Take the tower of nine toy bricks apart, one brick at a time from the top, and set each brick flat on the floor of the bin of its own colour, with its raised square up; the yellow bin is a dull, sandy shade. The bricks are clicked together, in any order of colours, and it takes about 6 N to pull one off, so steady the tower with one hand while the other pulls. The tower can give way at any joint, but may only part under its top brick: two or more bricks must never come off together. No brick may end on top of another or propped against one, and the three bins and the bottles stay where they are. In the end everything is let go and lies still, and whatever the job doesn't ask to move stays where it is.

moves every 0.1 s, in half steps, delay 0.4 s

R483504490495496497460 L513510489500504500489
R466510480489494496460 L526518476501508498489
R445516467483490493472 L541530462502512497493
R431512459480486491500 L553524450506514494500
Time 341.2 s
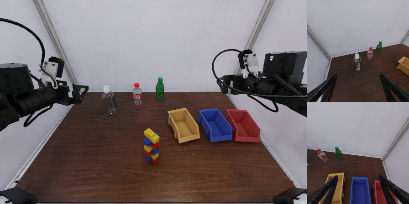C539 R578565367485535593598496517093 L430565355523526594597505475093

R428506457478488490500 L556516449510514492500
R430504457478490490500 L554512453511512490500
R431508455477492489500 L552514454511512490500
R434514454475492487500 L554516453512510488500
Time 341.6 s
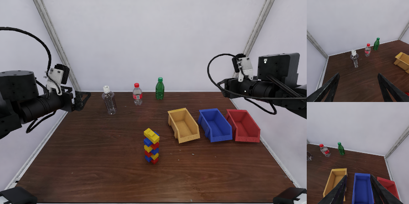C539 R572569363481541589597495523052 L434571351527530591595506470083

R436514455475492487500 L554516453512510488500
R437514453475492487500 L551514453510510487500
R437514453475492487500 L548510459511508486500
R435514452475492487500 L548510459509508484500
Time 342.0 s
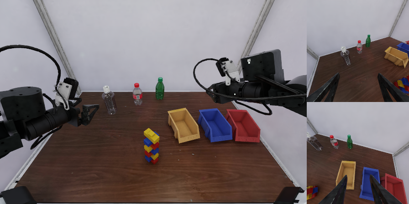C539 R558571356475553581594493534051 L444578342537529588591506459083

R435514452476492486500 L551512456509508484500
R435514452476492486500 L552512454509510484500
R436514451476492486500 L552512454510508483500
R436514451476492486500 L553514457507508483500
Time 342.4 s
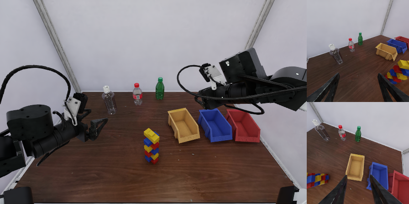C539 R546575348472565571590492543051 L453585333546528584587506451083

R436516451475490487500 L556514456507508483500
R434516450475490487500 L558516457506510482500
R434518447473488486500 L556516456506510482500
R431518443472488488500 L553512457507510481500
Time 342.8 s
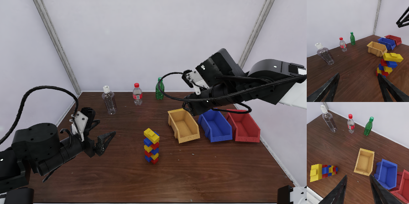C539 R533578341471575560585492552051 L462591324555524580581505442083

R431518443472486488500 L545500466505506480500
R439518446472488488500 L536492475505504480500
R460510458478492490500 L522478487503498479500
R473508463482494492500 L519480488504500481500
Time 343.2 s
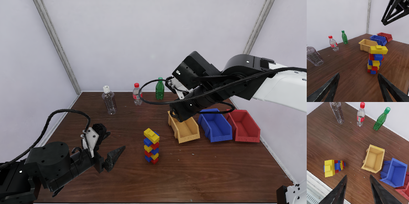C539 R521582335473583548581493558051 L472599316562524574576506435083

R481506465484494491500 L520488486502500485500
R475502467485494494500 L522498483501502487500
R473504468487494495500 L523502481502504489500
R478506471488496493500 L519500483502504489500
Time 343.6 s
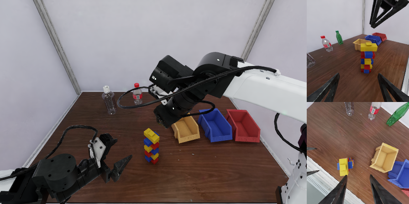C539 R511585329474589537576496565051 L477602311566521572573505432083

R485506475490496494500 L517494487501502487500
R492500482493498496500 L512488491500500488500
R494500483493498496500 L506486494502498489500
R492498482493498496500 L501484498501498491500
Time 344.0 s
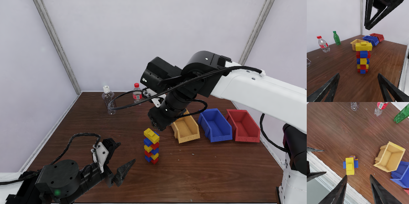C539 R506586325475592531574498567051 L481604308568520570571504430083

R486498480492496498500 L500486500501498491500
R484502479493496496500 L500490500500498493500
R492502482493498496500 L500490500500498493500
R496498486 L500492500499498495500
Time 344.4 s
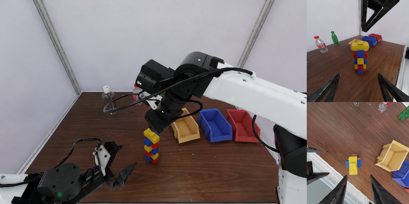C539 R505587324477593527573498568051 L482604307570518569570504429083

R503498488 L501494498
R503494490
R501494491
R501494491
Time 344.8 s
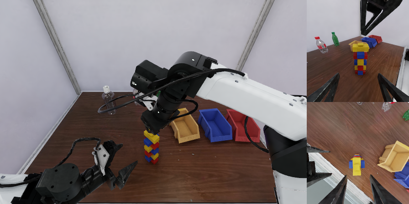C539 R502588322477594525572499570051 L482603307570516570571502429083

R500496493
R499500495
hold
hold
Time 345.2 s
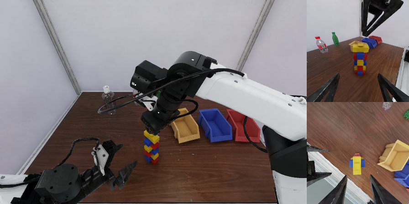C539 R502587322477594524572499570051 L482603307569516570571501430083

hold
hold
hold
R495510504 L516502512505502496500
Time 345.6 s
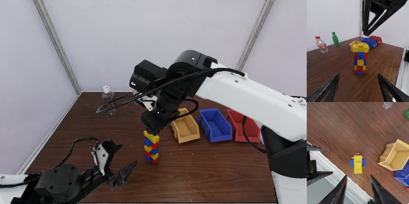C539 R502587321478595523572500570051 L482603307569516570571501430083

R490524508 L532504524507502492500
R487534511502500501500 L549508536512502488500
R486544512 L554500541514504485500
R486536512502498504500 L554476534515506479500
R486526515505498508500 L551454528515506474500
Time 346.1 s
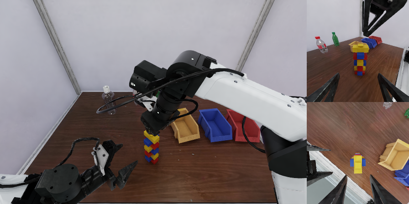C539 R502587321478595523572500569051 L483603307569515570571500430083

R487518513504498509500 L544454524513506478500
R491512511506500510500 L540466523512506484500
R494496510506500510500 L528476519509504489500
R498494508506498510500 L523482516509504493500
